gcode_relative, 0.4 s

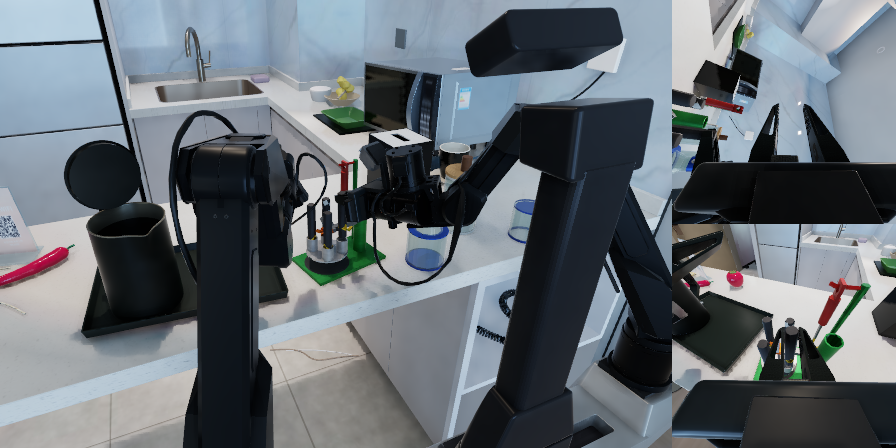R 419 20 163, 91 34 -22, 35 -94 1, 17. L 447 127 252, 92 -37 15, 5 49 87, 32. Camera -278 333 533, 80 -34 -49, -39 -92 0

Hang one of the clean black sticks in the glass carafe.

T1 G91 G1 X0.1 Y-0.1 Z-0.2 A0.0 B0.0 C0.0 S0.0
